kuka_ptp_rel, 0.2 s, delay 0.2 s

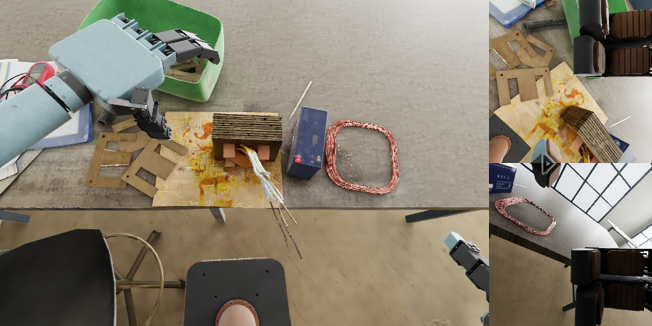R joints 89 -93 33 69 -97 -132 -37, 277 -422 177, 80 0 -60, 0 100 0, 145, tips -79 -43 124, -125 -204 91, -101 -217 86, -14 -82 62, 5 -92 53. L joints -120 -80 -68 85 -56 -31 -139, 533 89 217, -2 3 -100, 94 -33 -3, 142, tips -80 48 120, -116 207 90, -90 218 87, -12 83 61, 8 92 54. Camera 282 -20 562, 36 -4 -93, -4 -100 2

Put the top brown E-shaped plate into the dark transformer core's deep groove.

END
